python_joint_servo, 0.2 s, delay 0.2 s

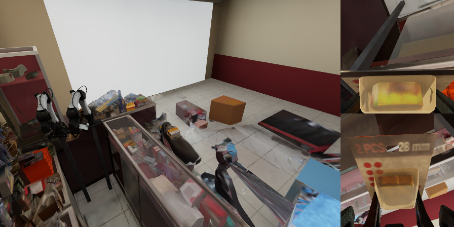R joints -10 84 61 -74 -34 102, 229 -95 300, -1 57 -82, -91 33 24, 81. L joints -27 106 81 -75 17 -98, 243 -29 263, -28 -18 -94, 92 -33 -22, 60. Camera 1678 -72 1142, -68 53 -50, 62 79 0
right.servo_j([-0.173, 1.470, 1.071, -1.295, -0.592, 1.778])
right.gripper.move(0.081)
left.servo_j([-0.474, 1.849, 1.411, -1.313, 0.289, -1.706])
left.gripper.move(0.060)

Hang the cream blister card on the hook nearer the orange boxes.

right.servo_j([-0.078, 1.457, 0.980, -1.138, -0.587, 1.869])
right.gripper.move(0.088)
left.gripper.move(0.050)
